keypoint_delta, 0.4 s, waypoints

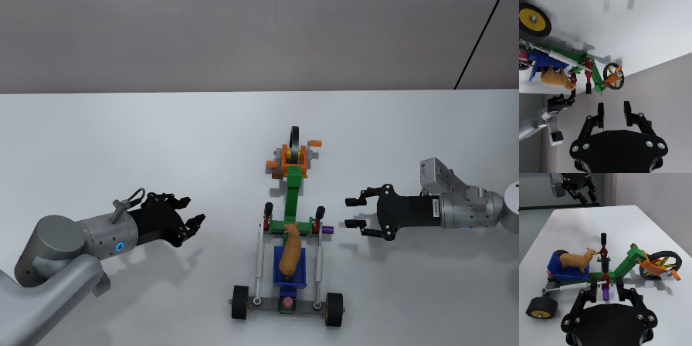R 158 925 380, -97 25 7, 7 -1 100, 30. L -111 871 358, 55 68 48, -65 -1 76, 30. Camera 1052, 0 90 44, 100 0 0

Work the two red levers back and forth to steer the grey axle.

R546481486499498493498498502 L475490502495498505502499499
